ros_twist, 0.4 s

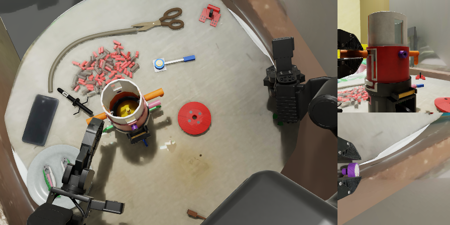R 252 -438 59, 32 -50 -80, -56 -78 27, 32. L 415 60 155, 59 -81 -2, 0 2 -100, 16. Camera 182 20 1005, 17 -13 -98, -61 -79 0

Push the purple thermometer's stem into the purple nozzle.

right_twist: {linear: {x: -0.019, y: 0.039, z: 0.021}, angular: {x: 0.06, y: -0.50, z: 0.48}}
right_gripper: {position: 0.000}
left_twist: {linear: {x: 0.000, y: 0.000, z: 0.000}, angular: {x: 0.00, y: 0.00, z: 0.00}}
left_gripper: {position: 0.000}
